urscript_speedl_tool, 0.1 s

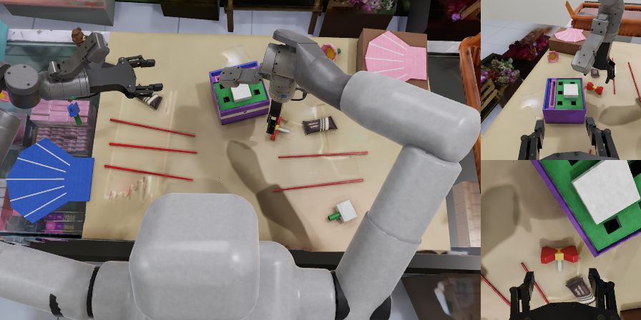R 80 954 420, 0 100 0, 29 0 96, 71. L -196 805 454, 88 35 30, 33 -2 -94, 56. Camera 1040, -1 95 31, 100 1 0

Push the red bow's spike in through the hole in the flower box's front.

speedl(in_tool([0.001, 0.000, 0.066, -0.03, -0.02, 0.09]), a=5) # right
rq_move(3) # right
speedl(in_tool([0.000, 0.000, 0.000, 0.00, 0.00, 0.00]), a=5) # left
rq_move(57) # left
